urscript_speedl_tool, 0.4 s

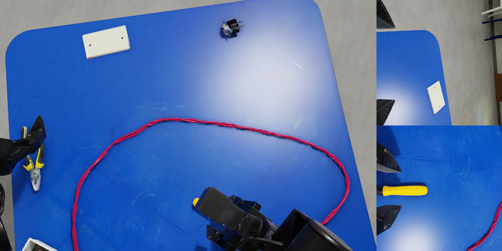R 68 952 26, -29 94 19, 54 0 84, 53. L -367 895 244, 7 61 79, 100 0 -9, 103. Camera 1028, 0 97 24, 100 0 0

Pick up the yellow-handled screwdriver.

speedl(in_tool([0.003, -0.005, 0.004, 0.01, 0.00, 0.00]), a=5) # right
rq_move(127) # right
speedl(in_tool([0.000, 0.000, 0.000, 0.00, 0.00, 0.00]), a=5) # left
rq_move(0) # left
